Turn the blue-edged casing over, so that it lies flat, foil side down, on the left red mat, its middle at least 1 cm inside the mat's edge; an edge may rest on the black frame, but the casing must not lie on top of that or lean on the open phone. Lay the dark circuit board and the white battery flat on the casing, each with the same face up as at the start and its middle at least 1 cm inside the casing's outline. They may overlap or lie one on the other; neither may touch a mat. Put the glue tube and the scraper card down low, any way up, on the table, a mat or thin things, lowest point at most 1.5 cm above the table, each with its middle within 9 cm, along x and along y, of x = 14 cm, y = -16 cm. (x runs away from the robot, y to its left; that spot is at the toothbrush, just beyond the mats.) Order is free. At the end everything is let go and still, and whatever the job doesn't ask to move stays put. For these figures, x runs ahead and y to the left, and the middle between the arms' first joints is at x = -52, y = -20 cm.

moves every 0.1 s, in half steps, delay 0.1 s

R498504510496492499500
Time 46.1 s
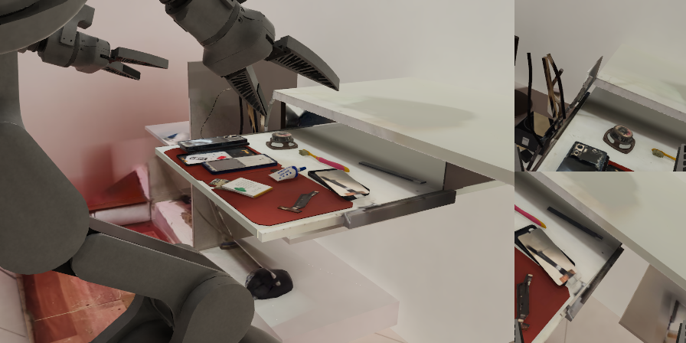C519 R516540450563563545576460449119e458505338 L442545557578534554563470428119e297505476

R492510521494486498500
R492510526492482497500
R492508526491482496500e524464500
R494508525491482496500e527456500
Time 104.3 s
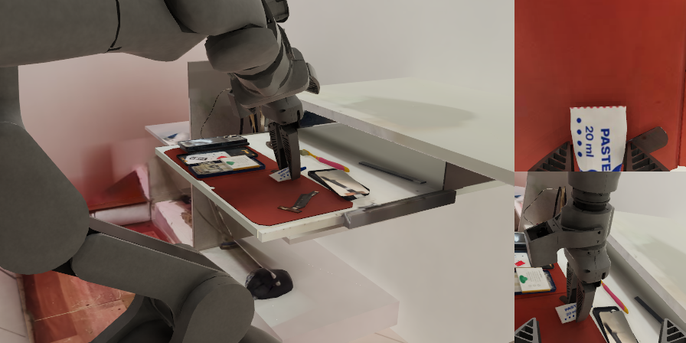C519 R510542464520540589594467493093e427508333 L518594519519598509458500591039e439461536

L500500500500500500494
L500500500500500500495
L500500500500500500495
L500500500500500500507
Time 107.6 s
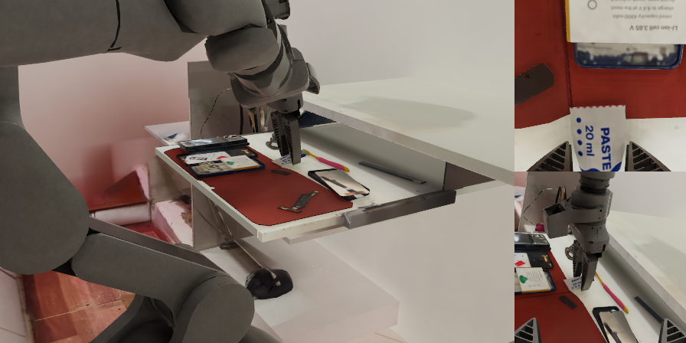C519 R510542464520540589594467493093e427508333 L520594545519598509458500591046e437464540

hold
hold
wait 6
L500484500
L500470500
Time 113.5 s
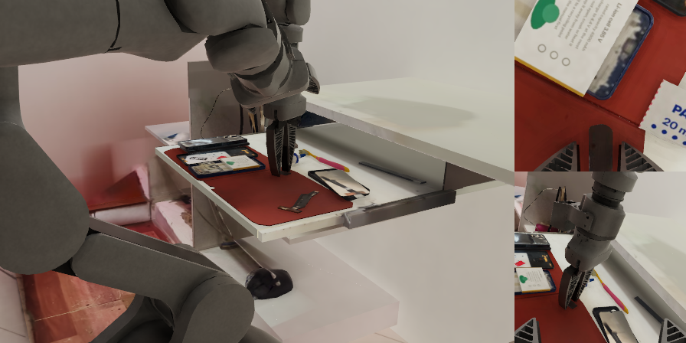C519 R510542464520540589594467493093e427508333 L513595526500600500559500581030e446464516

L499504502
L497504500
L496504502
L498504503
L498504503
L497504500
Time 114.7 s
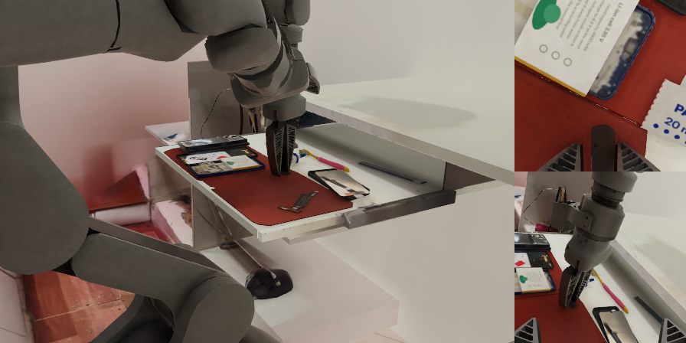C519 R510542464520540589594467493093e427508333 L513595526500600500560500580024e446463516

L499500504500498500495
L497500505500498500495
L497500505500498500495
L496500502500498500495
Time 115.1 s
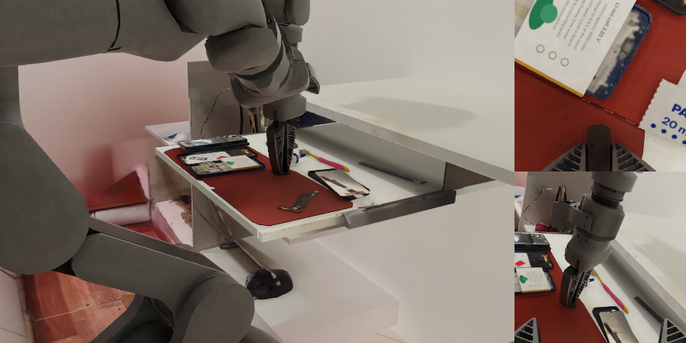C519 R510542464520540589594467493093e427508333 L513595526501600500560499580017e446463517

L497500500500498500495
L497500500499500502495
L499500502499500502508
hold
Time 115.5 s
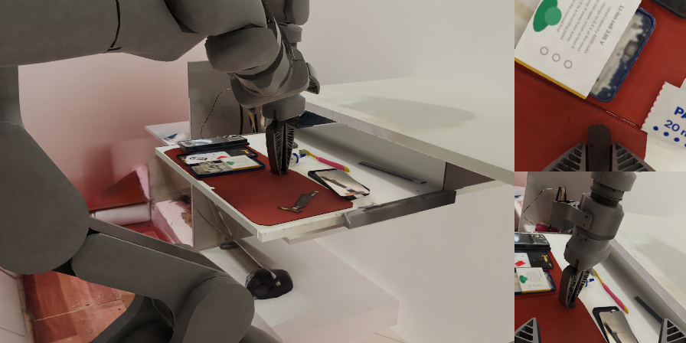C519 R510542464520540589594467493093e427508333 L513595526500600500559500581016e446463517

hold
hold
hold
hold
hold
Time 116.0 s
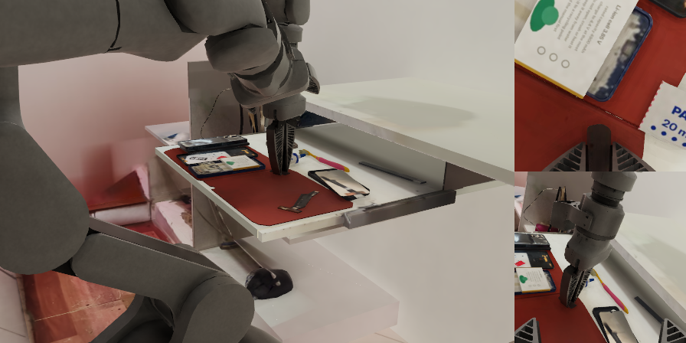C519 R510542464520540589594467493093e427508333 L513595526500600500560500580016e446463517

hold
L500492500
L500482500
L499462502
L499448504
L498454523
L497464539
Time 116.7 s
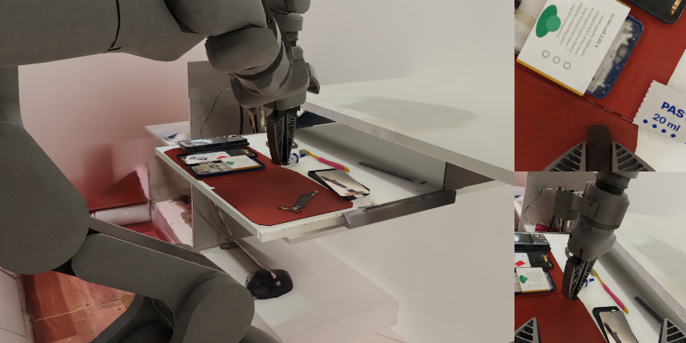C519 R510542464520540589594467493093e427508333 L513589527500600500560500580016e445459518

L496480561
L498490572
L499496558
L499498558
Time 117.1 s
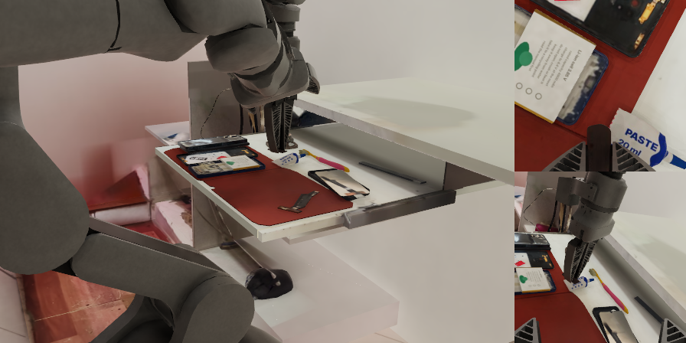C519 R510542464520540589594467493093e427508333 L512586538500600500560500580016e444457522

L496502565
L496504558
L498510545
L497514539
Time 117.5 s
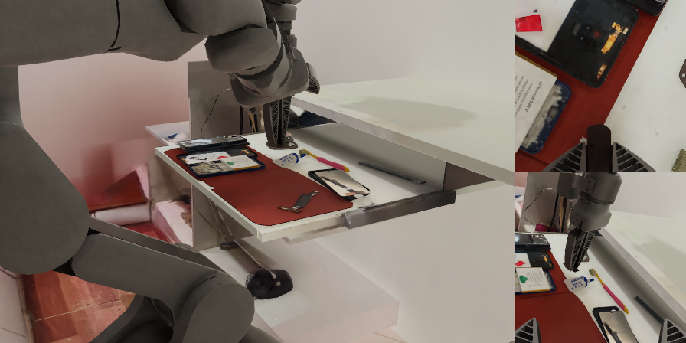C519 R510542464520540589594467493093e427508333 L511586549500600500560500580016e444460525

L497514532
L497518518
L499522509
L498522503
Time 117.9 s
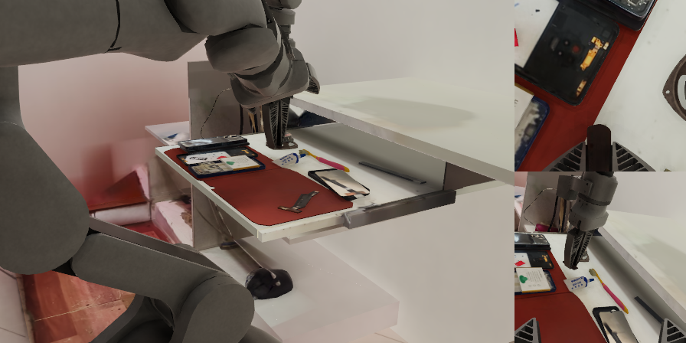C519 R510542464520540589594467493093e427508333 L511589555500600500560500580016e444464525

L499518502
L500514500
L500512500
L498512499
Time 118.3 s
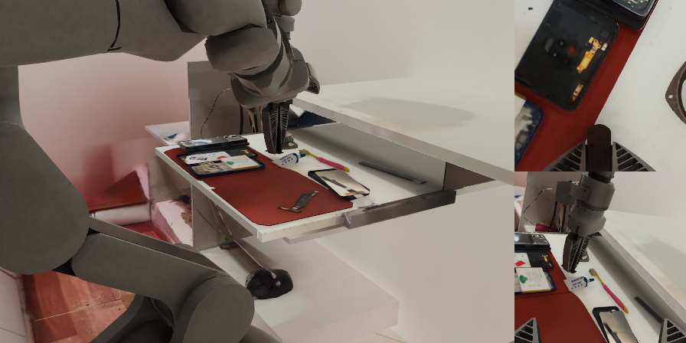C519 R510542464520540589594467493093e427508333 L511593555500600500559500580016e444467525

L498512499
L500512500
L502508501
L502504501501500498514
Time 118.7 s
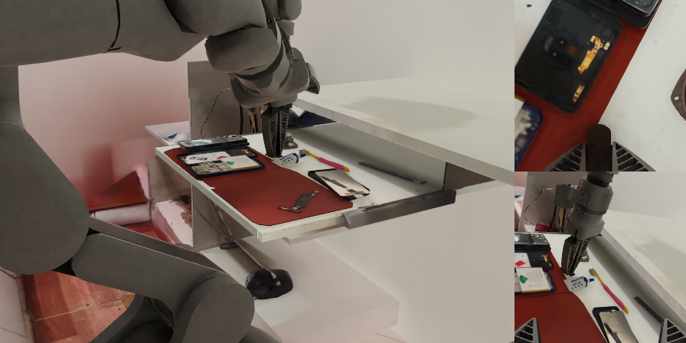C519 R510542464520540589594467493093e427508333 L511595555500600500559500580016e444468525

L502500501501500498512
L500496500500498500507
hold
hold
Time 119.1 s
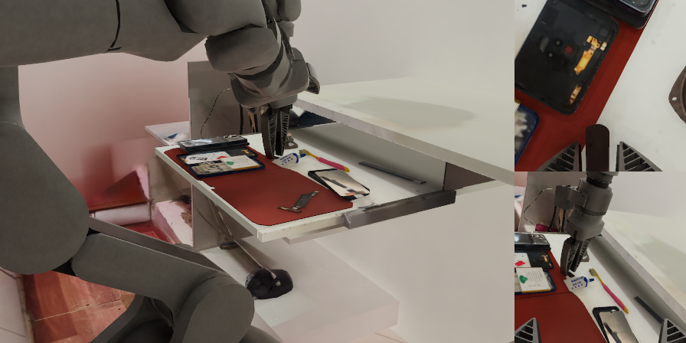C519 R510542464520540589594467493093e427508333 L511595555501600501560499580027e444468525

hold
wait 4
L498486499
L500470497
L492442480501500498519
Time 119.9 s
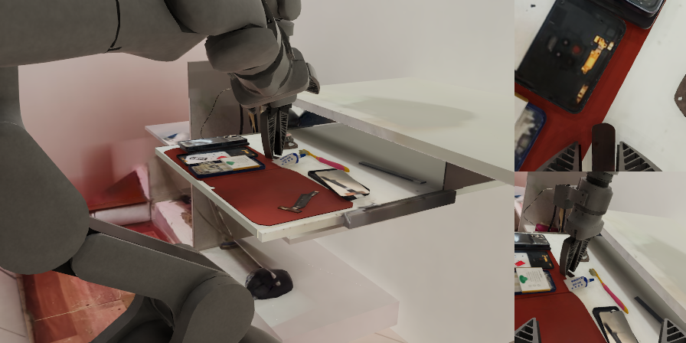C519 R510542464520540589594467493093e427508333 L510594554500600500559500580027e444466525

L483426459501500498519
L476416454501500498529
L476414454501500498520
L474416453503500500529
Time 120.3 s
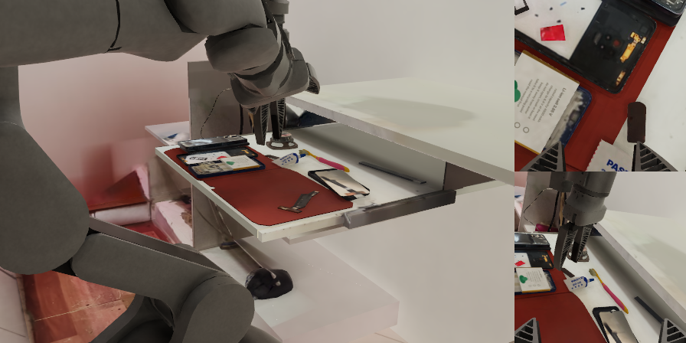C519 R510542464520540589594467493093e427508333 L506581544500600499559501580058e440450529

L476418451503500500520
L476418451501500498529
L476418451501500498520
L487448476503500500511
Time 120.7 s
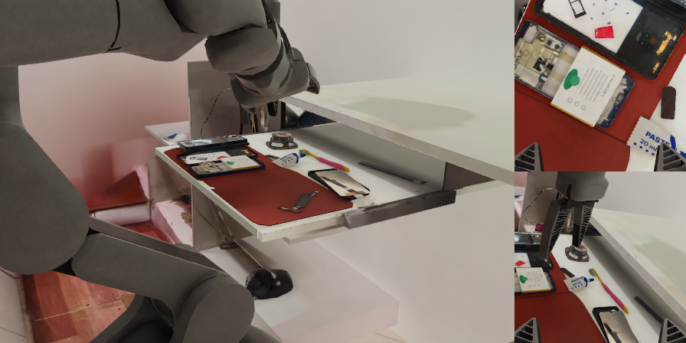C519 R510542464520540589594467493093e427508333 L501566532500600499559501580094e434436530

L498480499
L502496504
L502498504
L502498504
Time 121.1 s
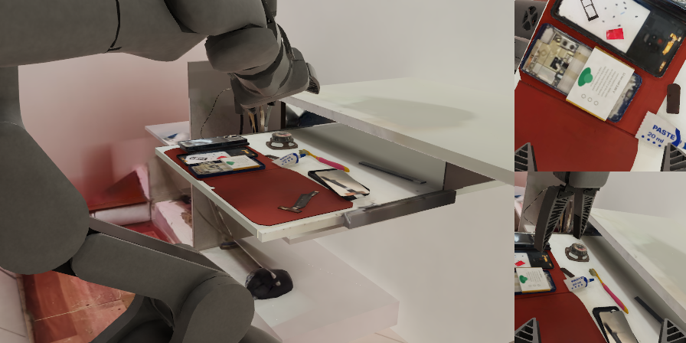C519 R510542464520540589594467493093e427508333 L500561530500600500560500580099e432432529

L502498504
L502498504
hold
hold
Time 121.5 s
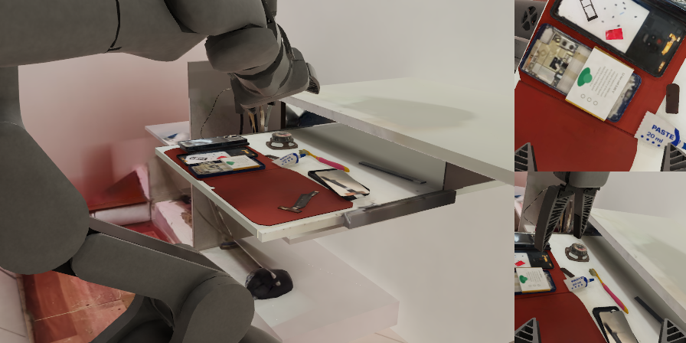C519 R510542464520540589594467493093e427508333 L500561530500600500559500580099e432432529

hold
hold
hold
hold
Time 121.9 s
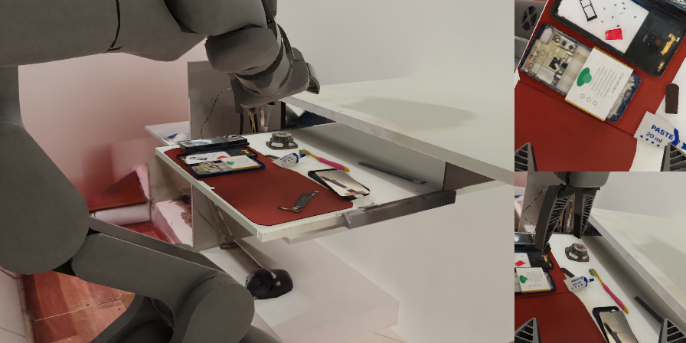C519 R510542464520540589594467493093e427508333 L500561530500600500559500580099e432432529

hold
hold
hold
hold
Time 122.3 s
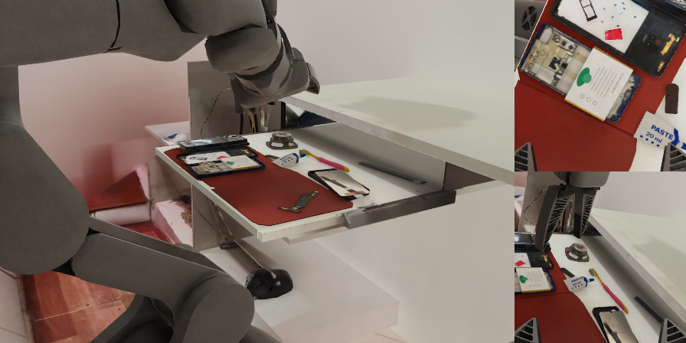C519 R510542464520540589594467493093e427508333 L500561530500600500559500580099e432432529

done
